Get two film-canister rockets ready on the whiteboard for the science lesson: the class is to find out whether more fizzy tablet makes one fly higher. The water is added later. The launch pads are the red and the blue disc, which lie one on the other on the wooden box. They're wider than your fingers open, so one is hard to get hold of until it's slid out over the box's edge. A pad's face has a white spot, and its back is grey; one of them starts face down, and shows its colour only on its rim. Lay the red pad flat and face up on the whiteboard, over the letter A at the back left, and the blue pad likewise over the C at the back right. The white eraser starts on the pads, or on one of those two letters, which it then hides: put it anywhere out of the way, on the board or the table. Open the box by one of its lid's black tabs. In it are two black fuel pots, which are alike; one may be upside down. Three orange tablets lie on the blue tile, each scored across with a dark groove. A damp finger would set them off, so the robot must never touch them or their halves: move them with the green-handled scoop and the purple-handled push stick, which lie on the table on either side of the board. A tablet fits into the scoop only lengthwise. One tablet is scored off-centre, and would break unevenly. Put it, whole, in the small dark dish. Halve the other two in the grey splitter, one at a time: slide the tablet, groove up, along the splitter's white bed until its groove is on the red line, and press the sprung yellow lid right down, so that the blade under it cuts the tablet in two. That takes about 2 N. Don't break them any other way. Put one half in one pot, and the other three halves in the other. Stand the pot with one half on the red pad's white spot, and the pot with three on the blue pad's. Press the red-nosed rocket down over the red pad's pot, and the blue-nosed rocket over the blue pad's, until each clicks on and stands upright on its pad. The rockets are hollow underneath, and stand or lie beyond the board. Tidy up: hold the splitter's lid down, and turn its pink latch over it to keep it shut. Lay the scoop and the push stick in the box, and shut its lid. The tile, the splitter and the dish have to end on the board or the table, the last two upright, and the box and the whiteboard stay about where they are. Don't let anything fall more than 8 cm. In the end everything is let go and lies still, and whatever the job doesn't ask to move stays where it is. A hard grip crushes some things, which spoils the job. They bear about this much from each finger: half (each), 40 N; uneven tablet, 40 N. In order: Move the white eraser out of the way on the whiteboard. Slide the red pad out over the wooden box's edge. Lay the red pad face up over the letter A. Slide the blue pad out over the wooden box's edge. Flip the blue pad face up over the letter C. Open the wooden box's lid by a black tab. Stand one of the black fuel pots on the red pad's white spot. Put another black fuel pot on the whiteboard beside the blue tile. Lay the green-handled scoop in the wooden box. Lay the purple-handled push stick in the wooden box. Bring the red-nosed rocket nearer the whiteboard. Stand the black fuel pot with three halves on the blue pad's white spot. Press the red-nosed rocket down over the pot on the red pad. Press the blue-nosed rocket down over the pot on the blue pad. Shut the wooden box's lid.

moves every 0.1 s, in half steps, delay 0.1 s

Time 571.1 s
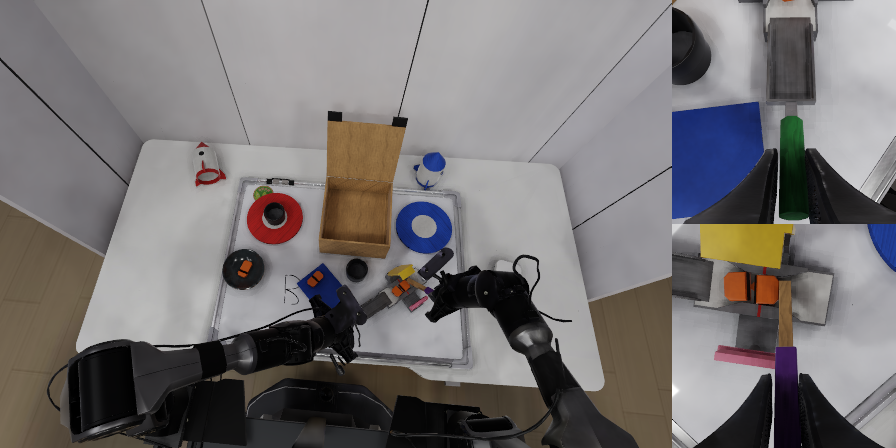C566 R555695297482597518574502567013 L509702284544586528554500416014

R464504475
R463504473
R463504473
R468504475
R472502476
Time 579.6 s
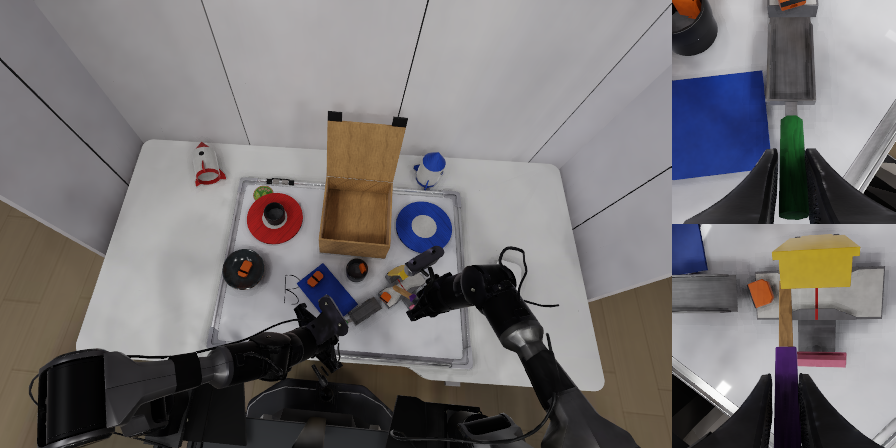C566 R545690292477597508583516553013 L502702280547583530555499416014

R498526500 L515520509
R498528498 L517510513
R498522498 L513500513
R496514498 L511494511
R496508500 L507494509
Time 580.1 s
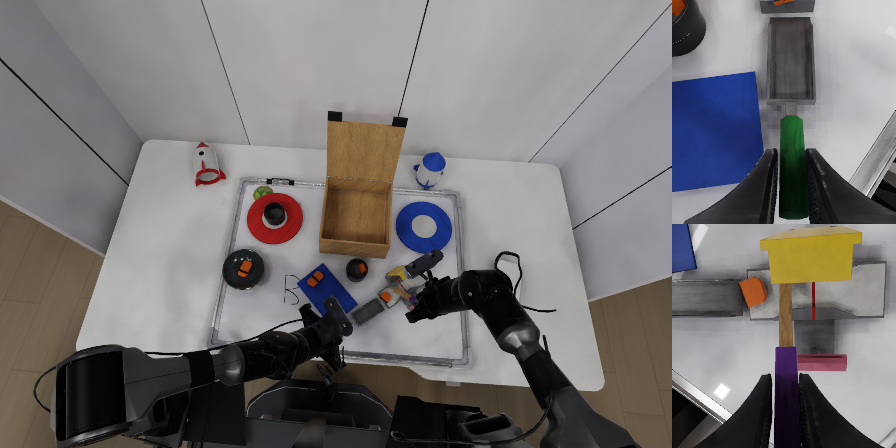C566 R546693292478597509584515552013 L504705281547583530553500416014

R496506500 L505494508
R489506493 L505494508
R479506488 L505494508
R475506484 L503496508
R473504484 L501498506
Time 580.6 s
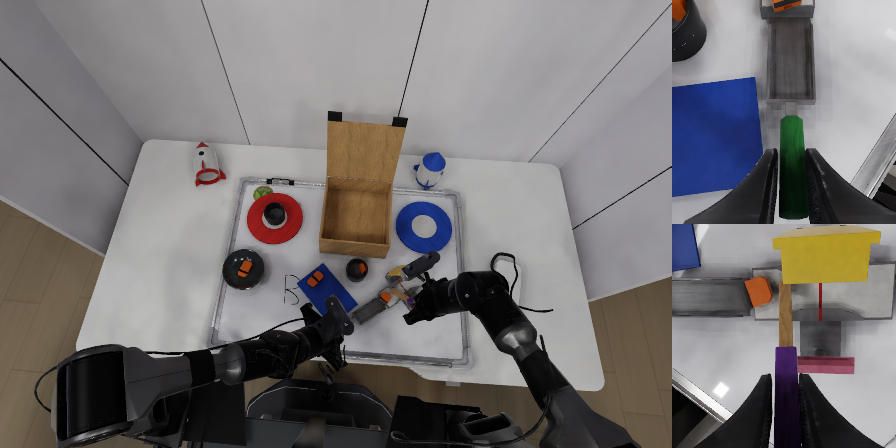C566 R544694291478597508583515553013 L505705281547583530554499416014

R475500484498502502490
R475498486
R475498486
R475500486
R477500486
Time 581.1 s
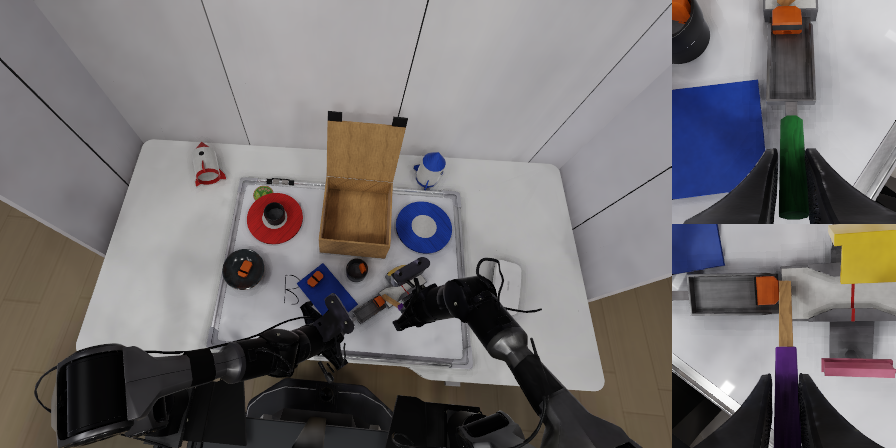C566 R539695288477597507584516553013 L505705282548583530554499416014

R479502486
R487500491
R494500497
hold
hold
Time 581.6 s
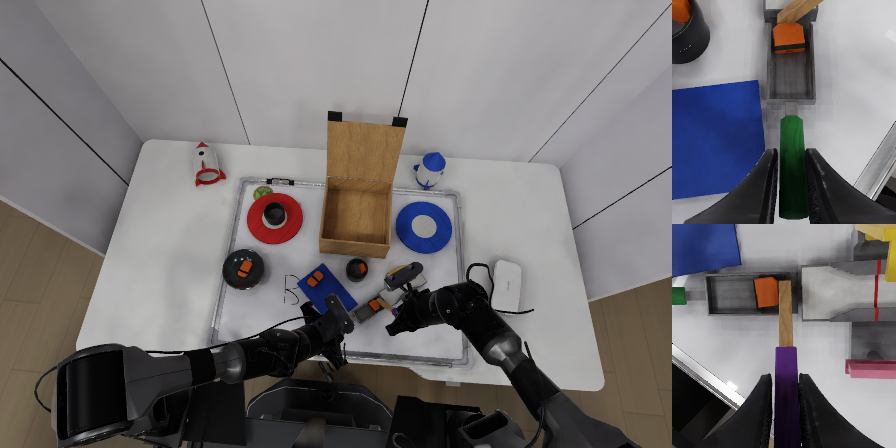C566 R536695286477597507584516552013 L505705282548583530554499416014

R508484495500498500490
R515470493498498498490
R523452486
R526438480
R523438484500498500490 L486486495502498496490
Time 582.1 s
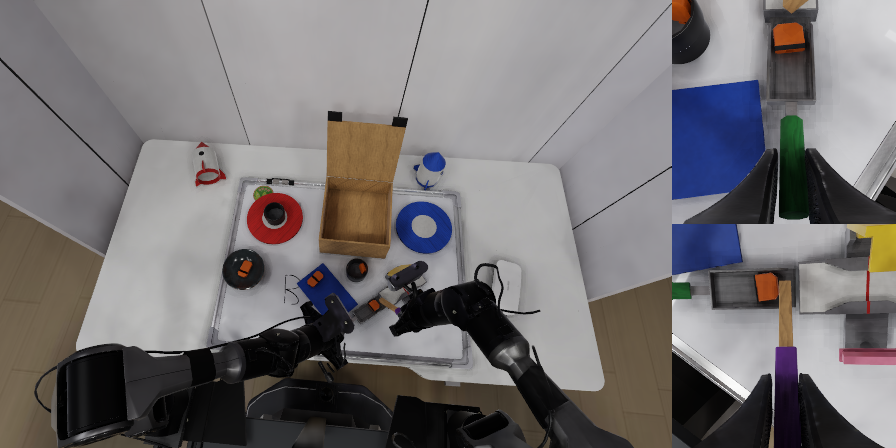C566 R538691285477597507584516552013 L505705282548583530554499416014

R519444490502498500490 L473472488505496493490
R497460512502494500490 L438468498505490493490
R479472532502490500490 L411470510506484495490
R451480557502484500490 L386480522502478500490
R428486571500480500490 L372486531502474504490
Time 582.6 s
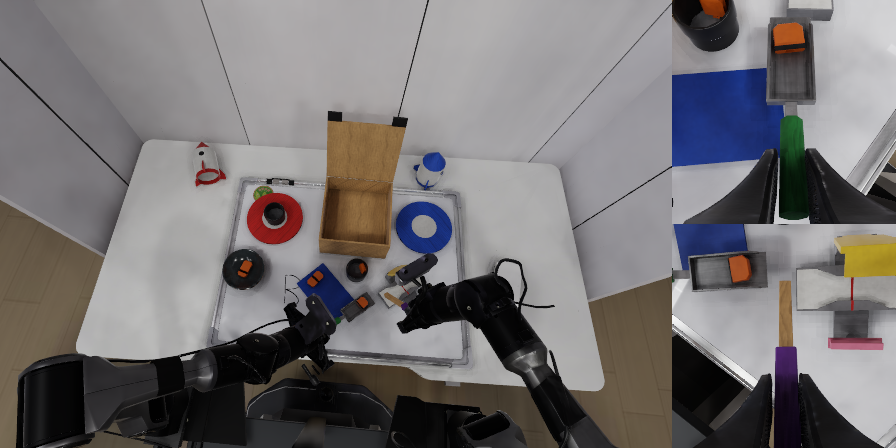C566 R538682287476597508583516554013 L496699282549580535559499419014

R408494576500476500490 L371486540502474504490
R398502575498474500490 L373484541500474502490
R397512565498474500490 L380482555500472502490
R401518557498476498490 L389482564502472502490
R416532544498480498490 L403480581502470500490
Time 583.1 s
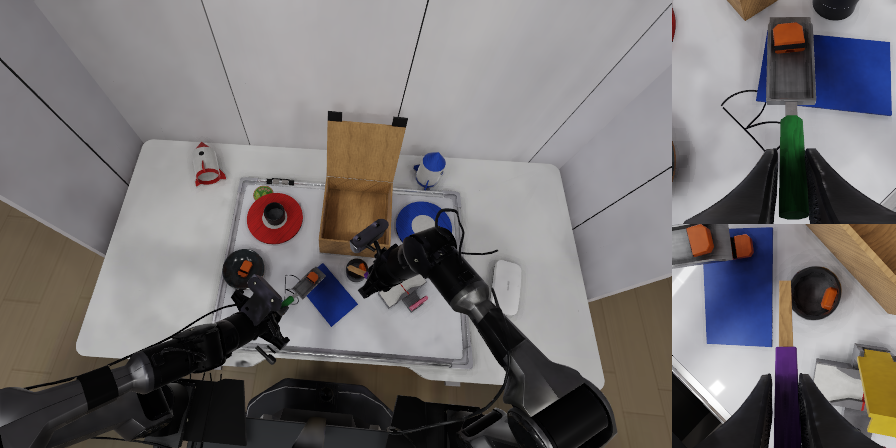C566 R519682304475597506573515566013 L471695292541579545574499433014

R427542535498484500490 L414478592502470500490
R455548518498490500490 L427476601502470500490
R475548510498494500490 L439474606504472500490
R486530505 L452488593502476500490
R490516501 L461500580502478500490
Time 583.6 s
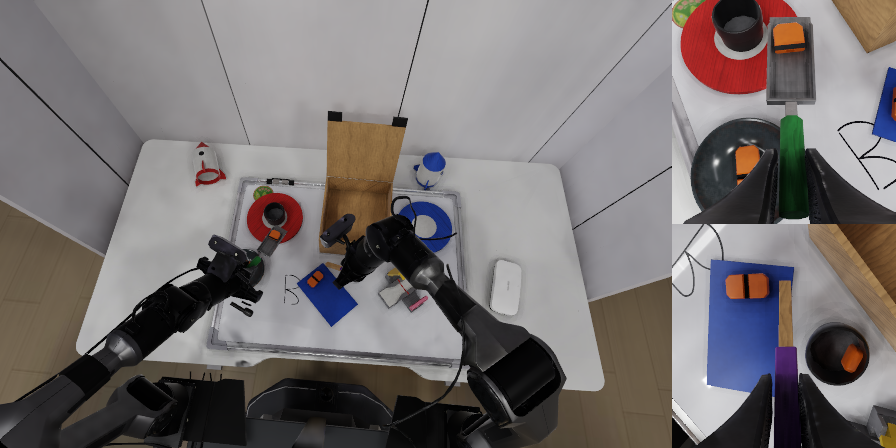C566 R509691309476597502568515571013 L454690313530578554587500451014

R492506497 L474524550500486500490
R494502497 L485542531500492500490
R494502497 L495532514
R494502497 L498518504
R494502499 L498508500
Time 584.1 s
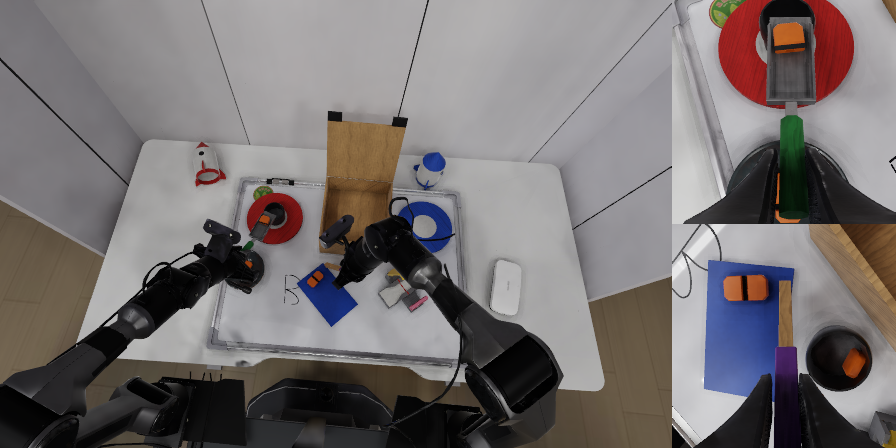C566 R508692309476597502568516572013 L450695321525579556591500458014

R496502498 L498504498
L498504498
L500504498
hold
hold
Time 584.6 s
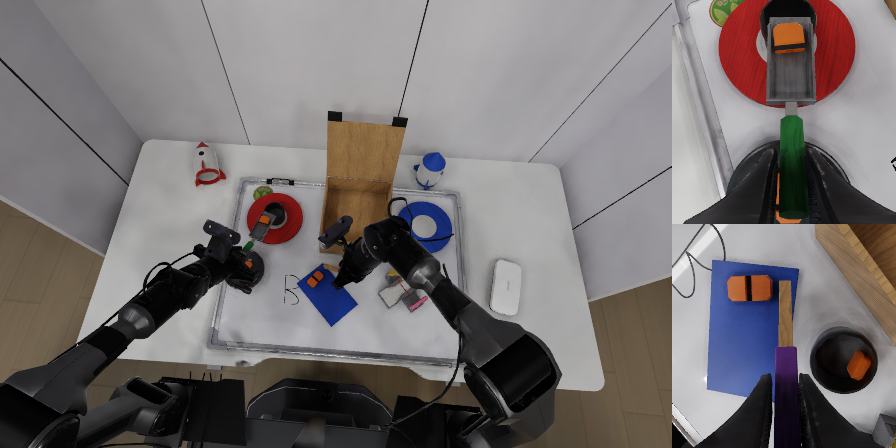C566 R508693309475597501567516572013 L450695321526579556591500459014

hold
hold
hold
L500500498485500507490
L498498496469500513490
L500486500461500517490
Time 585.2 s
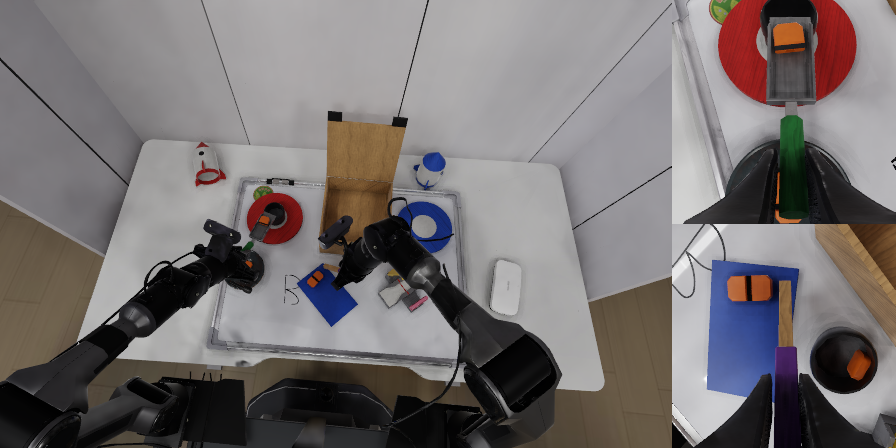C566 R508693309475597501567516572013 L450695322524581553591500459014

L502476500459500518490
L502470504463500515490
L503470506467500515490
L502474504471500513490
L502476504475500512490
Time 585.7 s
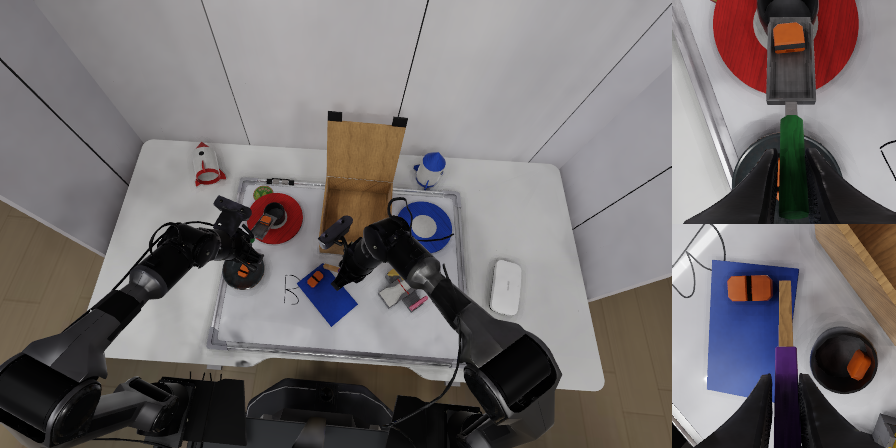C566 R508693309475597501567516572013 L451690324516593533591499459014

L503478506479500510490
L503480508483500510490
L500486504487500507490
L498492498492500505490
L497494494
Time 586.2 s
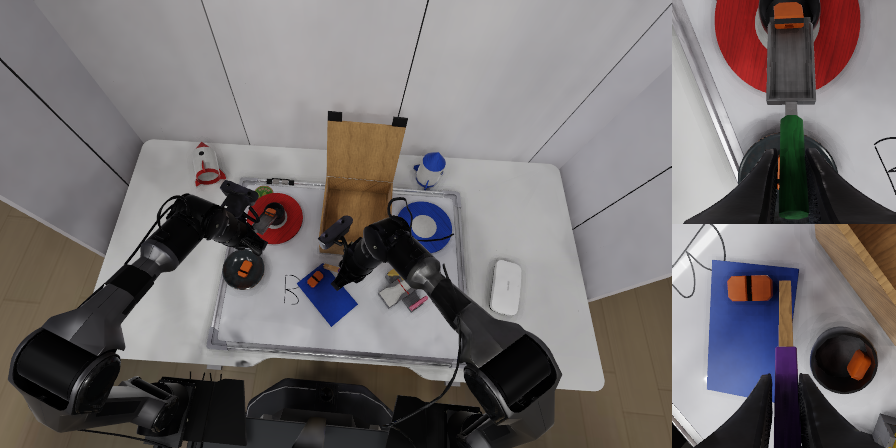C566 R508693309475597501567516572013 L452687327511597522592499460014

L497496494
L497496494
L497496494
L497496494
L500496496
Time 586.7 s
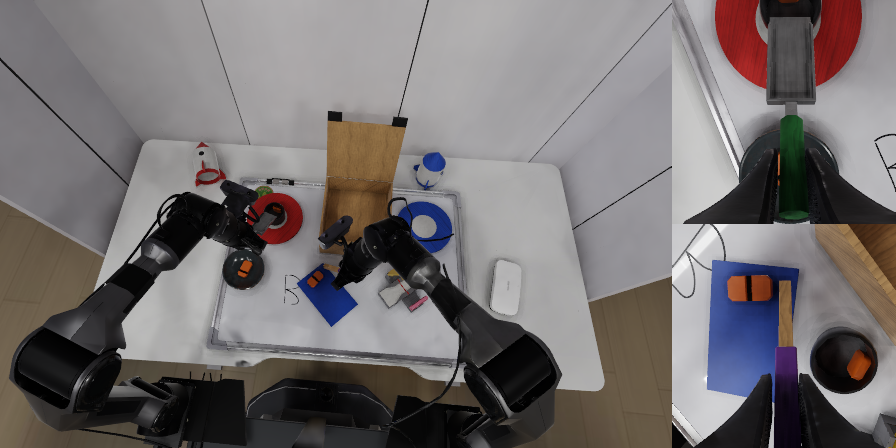C566 R508693309475597501567516572013 L452687326510597521592499460014

hold
hold
hold
hold
R498498500 L497478490
R496498500502498500490 L490458481
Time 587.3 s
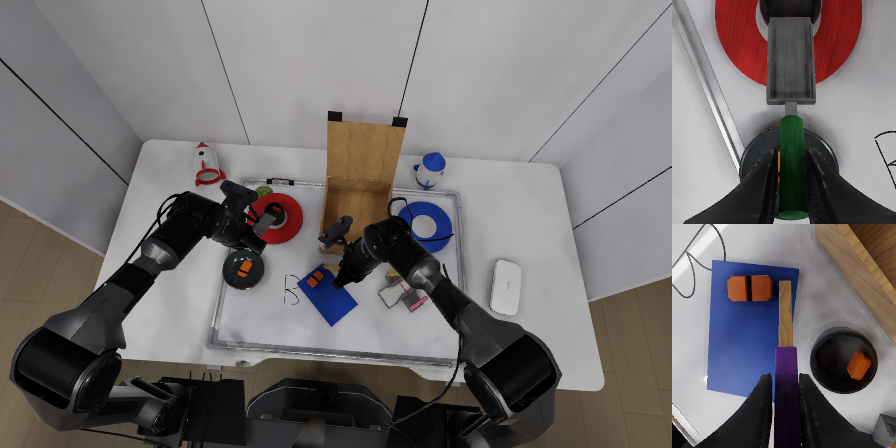C566 R508693309475597501567516572013 L452686326509597520592499460014

L494454460504502500490
L501462444506504501490
L528494429514510499490
L549522419520514496490
L562542402525520490490
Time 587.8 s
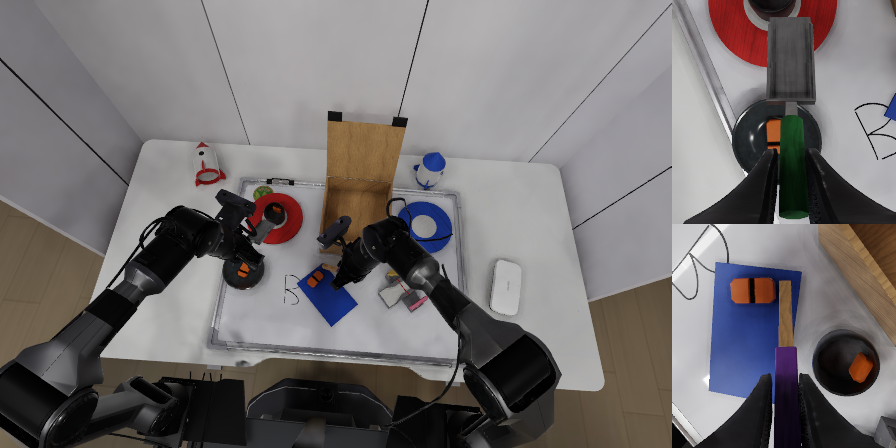C566 R507693309475597501567516572013 L454680316510596524590502456014

L563548392529524483490
L552548389524528480490
L543546392520530478490
L530544411516526478490
L522544426512524481490
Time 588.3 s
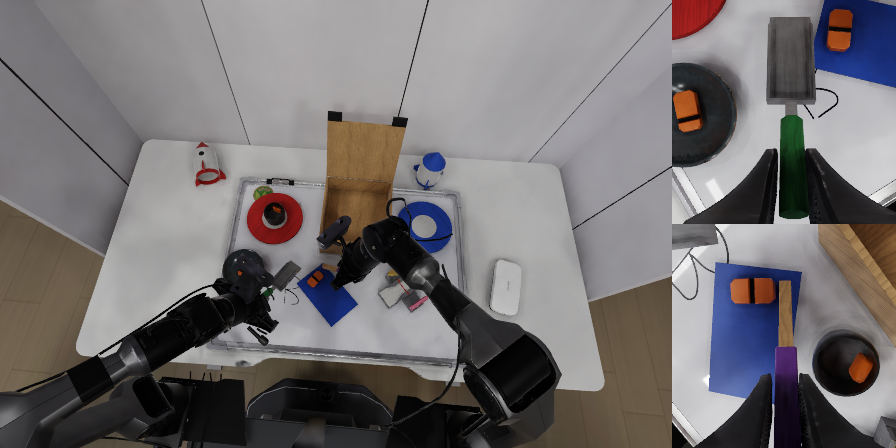C566 R507693309475597501567516573013 L464691292524591535580502440014

L512550453507516487490
L505554471503510494490
L503536488502504496490
L504520496
L504510498
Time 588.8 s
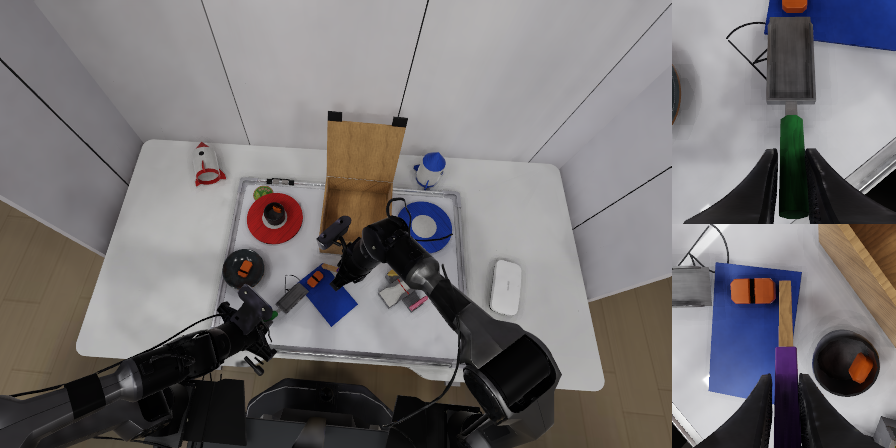C566 R507693309475597501567516573013 L465699284532588536575500434014

L504508498
L502508498
L502508498
L502506498
hold
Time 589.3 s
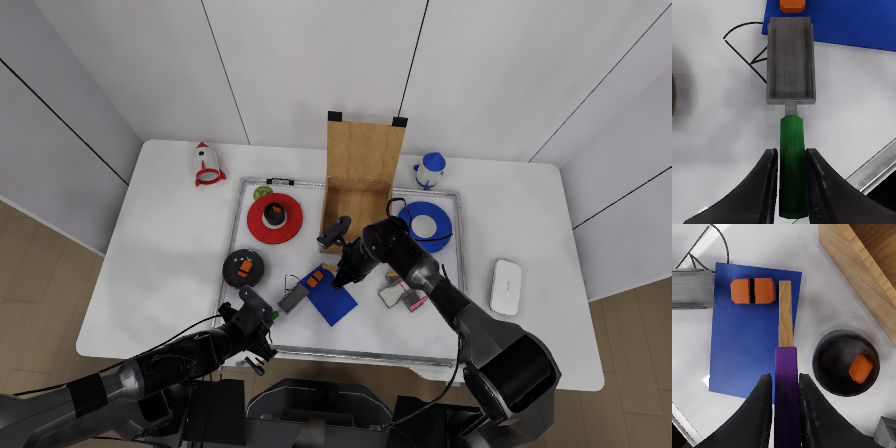C566 R507693309475597501567516573013 L465700284533587536574500433014

hold
hold
hold
R498510500 L504508504
R498522500 L509516507502500498490
R500530498 L509524507
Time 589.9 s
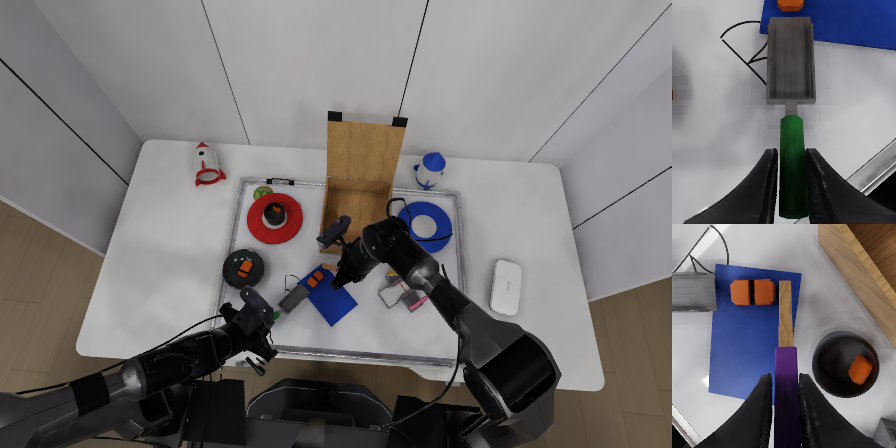C566 R507693309475597502567516573013 L466701284533587536574500433014

R501534494 L505528508500500500490
R503526494 L503518506
R501516494 L500508504
R502508496 L496504502
R502506496 L494504503
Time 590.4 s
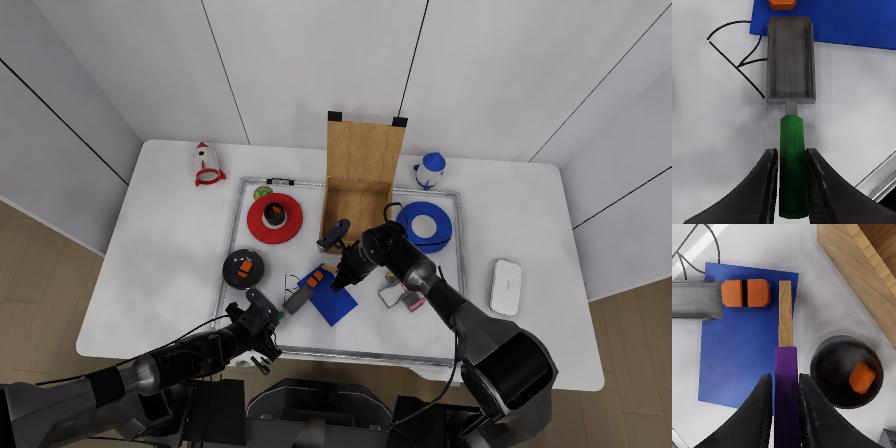C566 R507697309475597503567515573013 L467705284534587536573499432014

R491506485 L494504503
R482508474498502498490 L494504503
R473506466 L494504503
R473504464 L494504503
R475498466 L494502501
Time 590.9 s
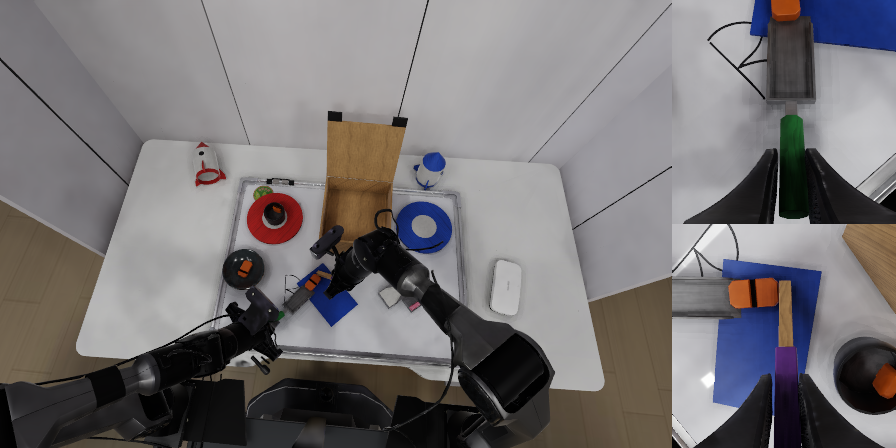C566 R503698305476597501566516573013 L468705285534587536573499432014

R475496468 L494502501
R475494470 L494502501
R477492470 L496502500
R492478481498502500490 L496502498
R505464490 L496502498
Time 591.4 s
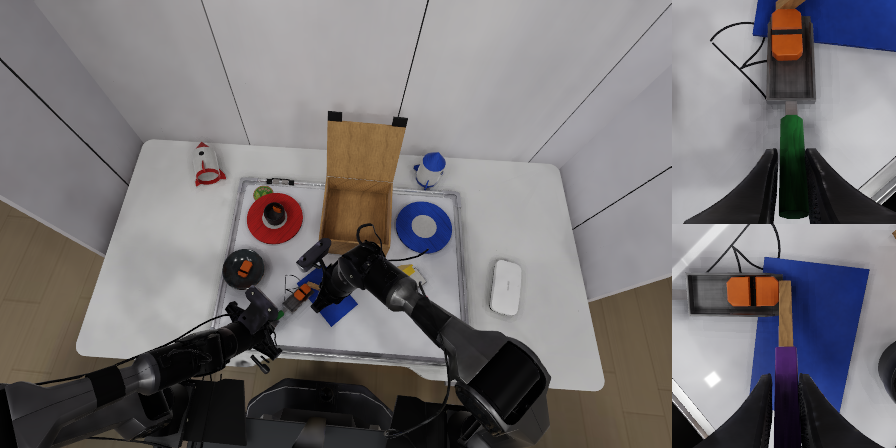C566 R498698299476597501566515573013 L467705285534587536573500432014

R512448499 L495486492502500498490
R514436503 L493468489506500495490
R515438507 L519460488505504493490
R515448509 L556456493505510490490
R532464501496506502490 L598452497505518490490
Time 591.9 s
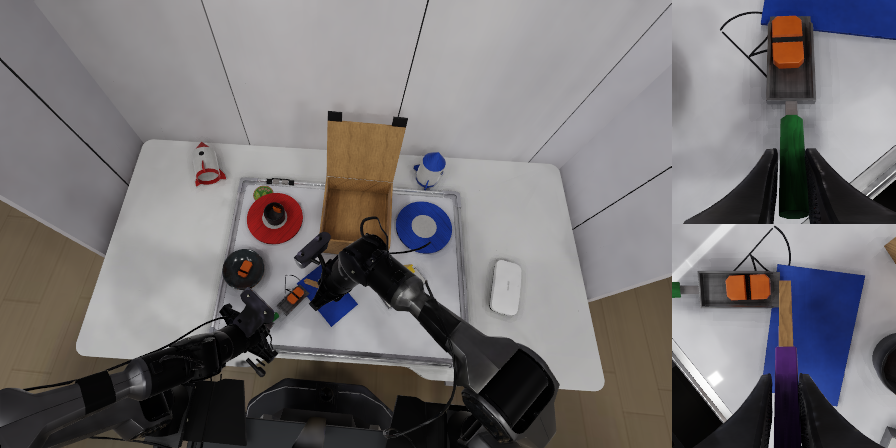C566 R498689299475597501565516574013 L466703284532587537574502432014

R552476493492508505490 L622454499503520490490
R583478483489514509490 L630458496501522492490
R603478467483518516490 L632460494501524494490
R614478452484522522490 L632460494501524494490
R615478440484524525490 L630460494501524494490
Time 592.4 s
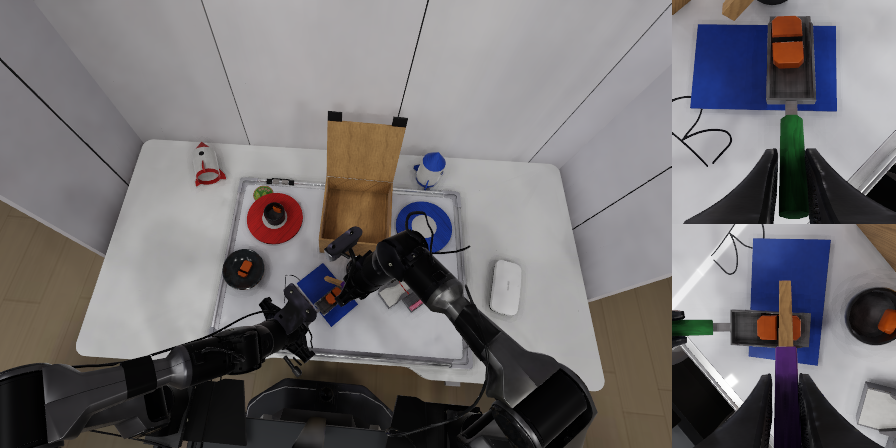C566 R512683298469595499571523567013 L488697284538587533565501424014

R600482433486524525490 L612474496501520494490
R584486430490524527490 L596486495502518496490
R563498438492520523490 L566506494502512496490
R546510448494516521490 L546520494501510494490
R527528463491508513490 L532510495501506492490
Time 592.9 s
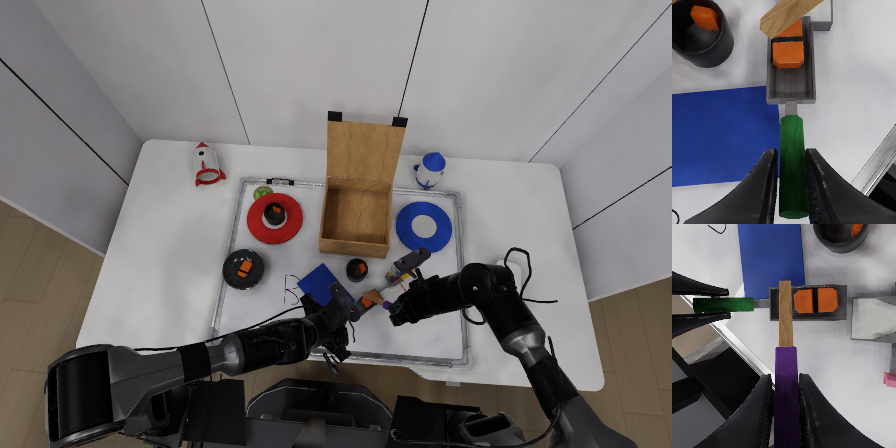C566 R531681286454589501576539552013 L504698284538588528557501418014

R514538475489502507490 L530494495503506488490
R505528486490500505490 L524484496503504488490
R501514494494500503490 L522482496503504490490
R500506498 L522482496503504490490
L520482496503504490490
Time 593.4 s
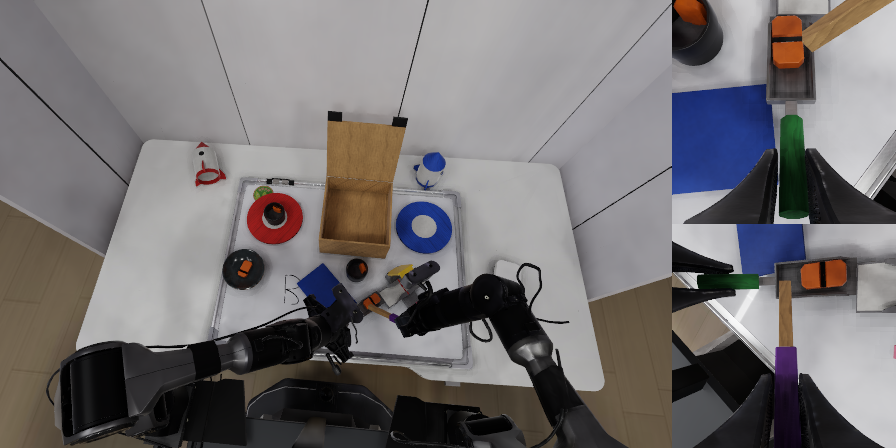C566 R534685282451587497575544549013 L506701284538588527557500418014

L520482496503504492490
L518484498503504492490
L516484499503504492490
L514486501503502494490
L504490502
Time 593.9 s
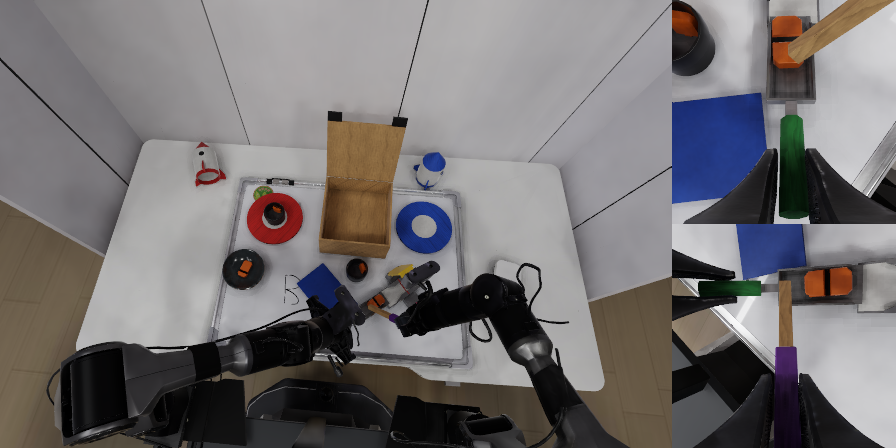C566 R534686282450587497575545548013 L508700283542587527555500416014

L496496502
L492500501
L492502501
L492504501
L494504501
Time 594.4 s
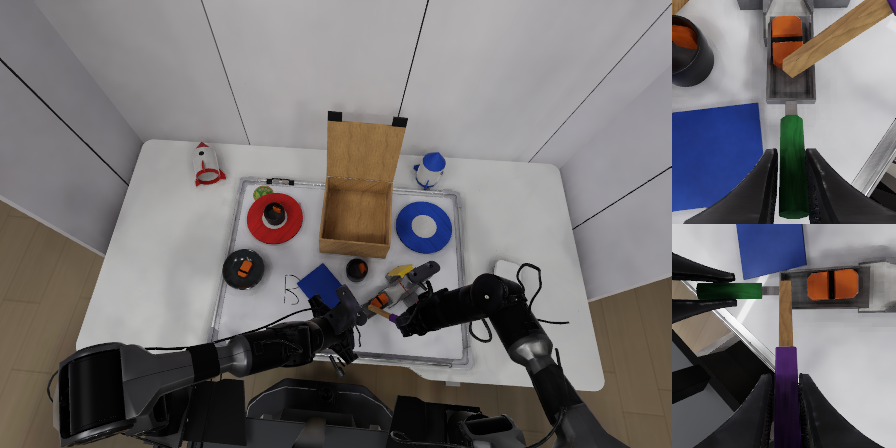C566 R534686282450587497575545548013 L509698283543586528555499416014

L496502500
hold
hold
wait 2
R498518502502500502490 L504508502
R499536506 L506514501500500498490
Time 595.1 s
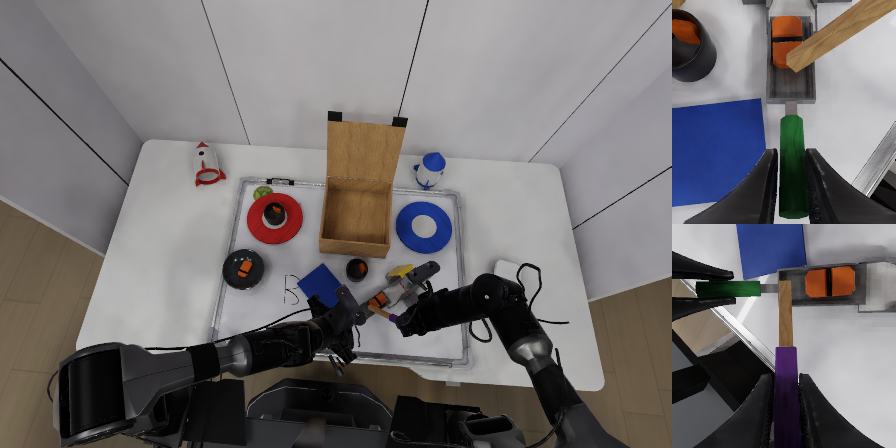C566 R534686282450586496575545548013 L508699283542586528555500417014

R500546504 L506520503
R500546502 L508528501
R500528500 L504526500
R500512502 L500520500
L500514500
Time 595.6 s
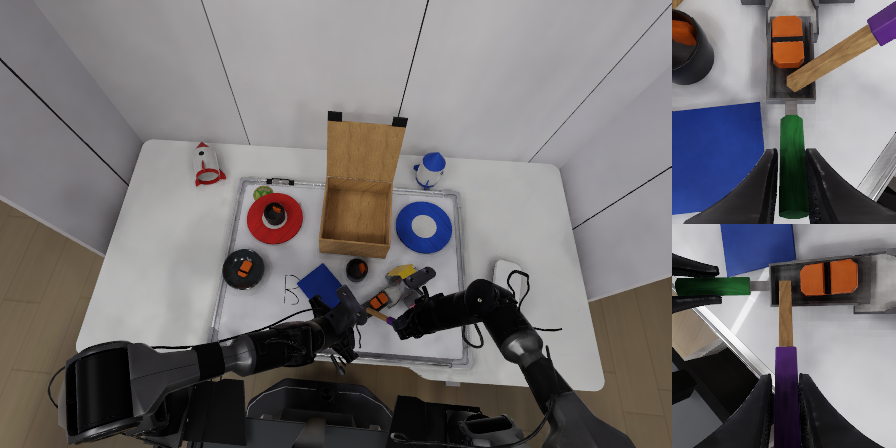C566 R534694282449586497575546548013 L509701284543586529555500417014

L502512500
R513502511505496490490 L502512500
R528504520510494481490 L500512500
R537502529516492475490 L500510500
R541500534520490474490 L498506500
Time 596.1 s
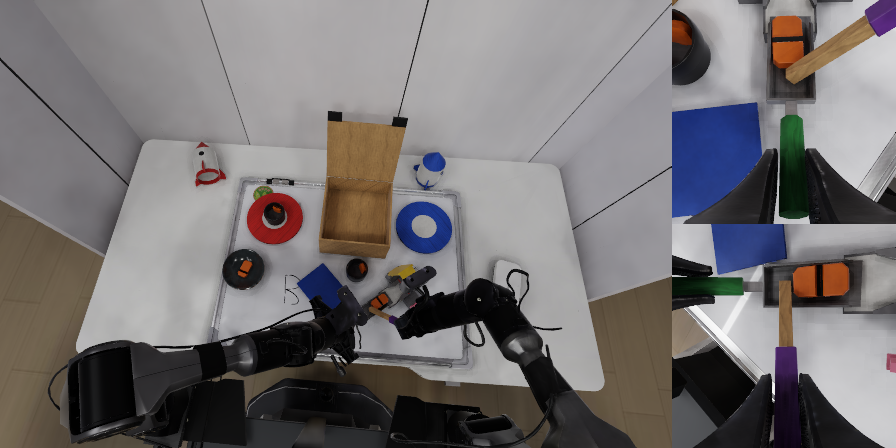C566 R536695283453589498576541551013 L509702284543586528555500416014

R539498535522490472490
R537498537522490472490
R527496530527488465490
R520496524535486461490
R514496519529488467490
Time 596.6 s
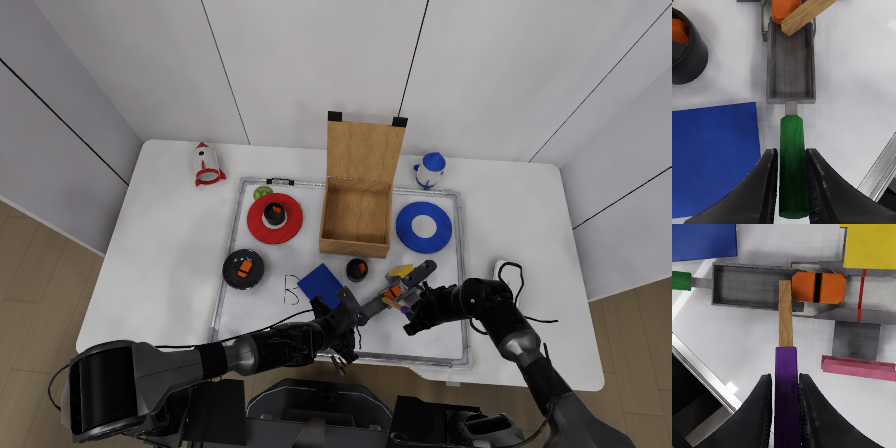C566 R542695288471595508576518562013 L509702284544586528555499416014

R511496513522490476490
R513496511513494487490
R515496511507496493490
R517496513506500497490
R517494515
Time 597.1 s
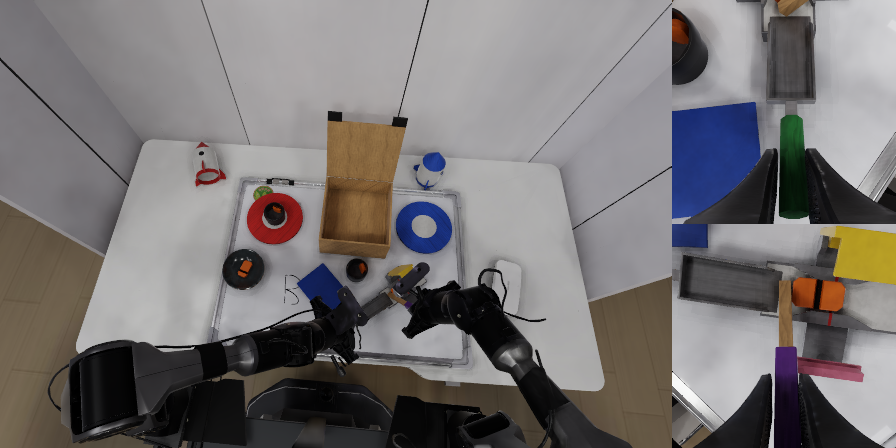C566 R544696290482597516574503567013 L509702284544586528555499416014

R513494511
R507494509
R505496508
R503494508
R503494506
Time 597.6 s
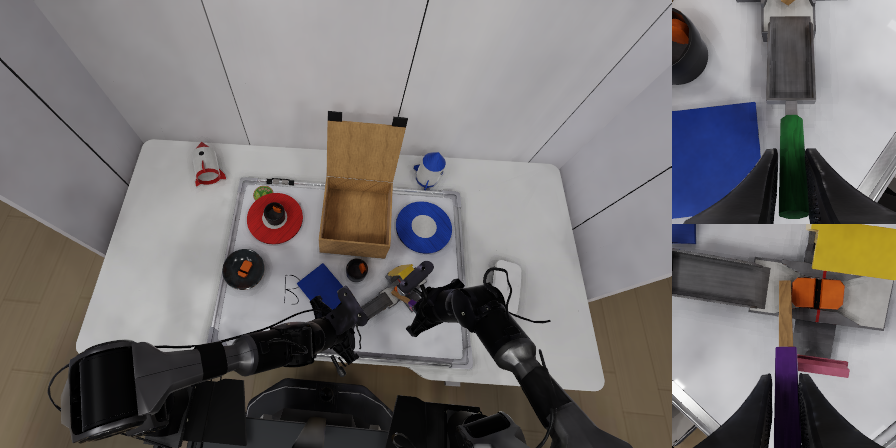C566 R546696291483597516574502567013 L509702284544586528555499416014

R503496506
R501496506
R501496506
R500496504
R500496502
R500496502
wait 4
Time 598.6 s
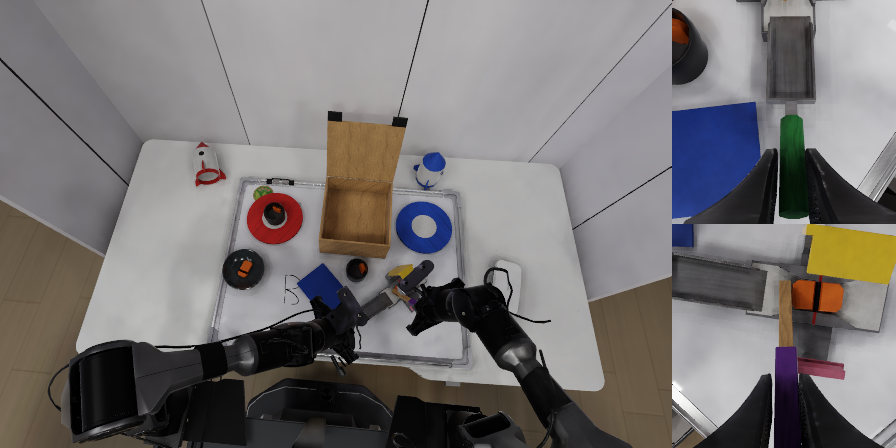C566 R546695291483597518574501568013 L509702284544586528555499416014

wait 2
R493486493
R487472487
R482450496500500502490
R479434508500500504490
R474418520500500504490
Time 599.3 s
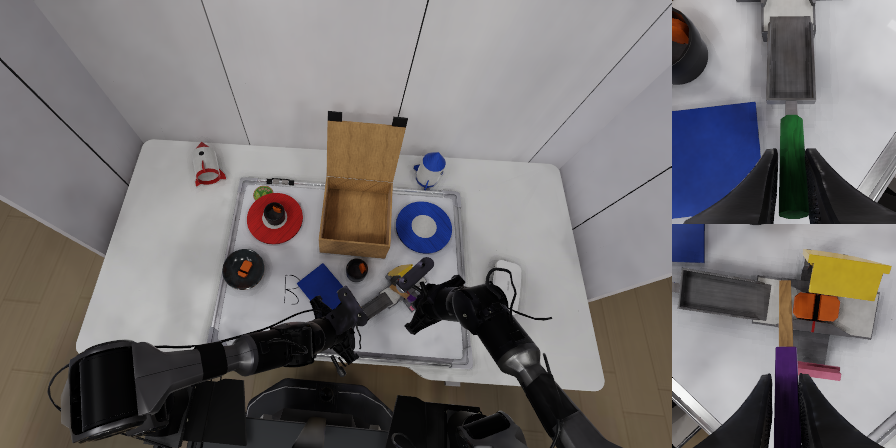C566 R544689292482596520574500567013 L509702284544586528555499416014

R468410525503500506490
R472426523
R478448518500500504490
R489478507
R494498499496498500490
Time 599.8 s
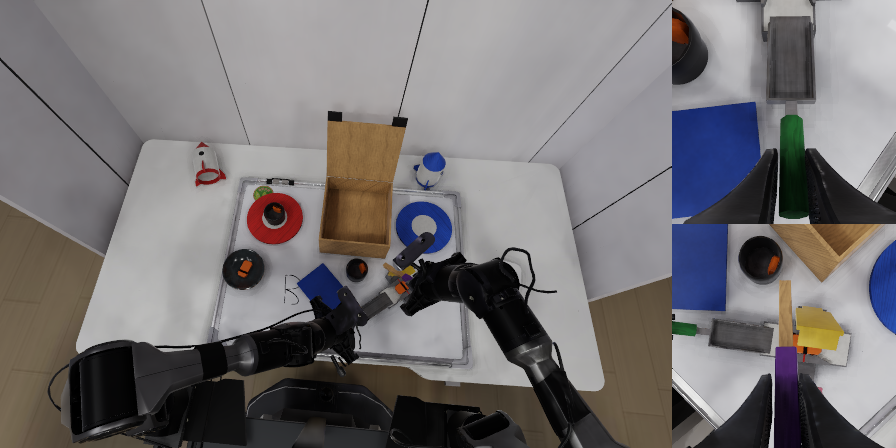C566 R539672299478594526574499567013 L509702284544586528555499416014

R512510503494498499490
R529514511494496499490
R543516514492498497490
R545518514492500497490
R539528492487500493490
